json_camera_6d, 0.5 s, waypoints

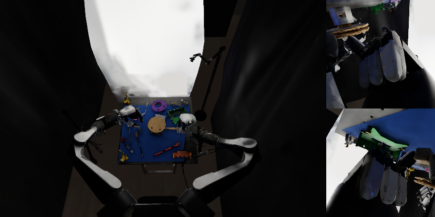R 101 131 1287, -81 30 50, -8 80 -60, 17, tips 47 96 65, 49 52 70, 27 75 4, 40 74 -11, 54 71 -26. L -145 97 1268, 79 60 -9, 61 -78 14, 19, tips 31 -97 70, 28 -54 73, 13 -73 13, 26 -76 -3, 41 -77 -15. Camera 1206, 0 -53 -85
{"right": {"position": [0.101, 0.131, 1.287], "rotation": [0.575, 0.526, 0.627, -0.077, 0.797, -0.599], "gripper": 0.017, "thumb": [0.047, 0.096, 0.065], "index": [0.049, 0.052, 0.070], "middle": [0.027, 0.075, 0.004], "ring": [0.040, 0.074, -0.011], "little": [0.054, 0.071, -0.026]}, "left": {"position": [-0.145, 0.097, 1.268], "rotation": [-0.013, 0.165, 0.986, 0.610, -0.780, 0.139], "gripper": 0.019, "thumb": [0.031, -0.097, 0.070], "index": [0.028, -0.054, 0.073], "middle": [0.013, -0.073, 0.013], "ring": [0.026, -0.076, -0.003], "little": [0.041, -0.077, -0.015]}}

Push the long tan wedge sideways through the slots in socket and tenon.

{"right": {"position": [0.092, 0.135, 1.283], "rotation": [0.562, 0.531, 0.634, -0.057, 0.790, -0.611], "gripper": 0.000, "thumb": [0.047, 0.096, 0.065], "index": [0.049, 0.051, 0.070], "middle": [0.027, 0.075, 0.004], "ring": [0.040, 0.074, -0.011], "little": [0.054, 0.071, -0.026]}, "left": {"position": [-0.145, 0.097, 1.268], "rotation": [-0.013, 0.166, 0.986, 0.609, -0.781, 0.139], "gripper": 0.023, "thumb": [0.031, -0.097, 0.070], "index": [0.028, -0.054, 0.072], "middle": [0.013, -0.073, 0.013], "ring": [0.026, -0.076, -0.003], "little": [0.041, -0.077, -0.015]}}
